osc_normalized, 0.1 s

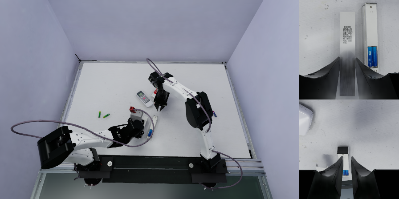R 319 -49 62, 0 0 -100, -31 -95 0, 13. L 195 62 55, 69 -34 -64, -32 -93 16, 27. Camera -148 0 962, 51 1 -86, 2 -100 0

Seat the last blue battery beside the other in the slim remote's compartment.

[-0.018, -0.008, -0.038, -0.011, 0.009, 0.001, 0.74, -0.005, -0.005, -0.004, 0.006, 0.000, -0.004, 1.00]
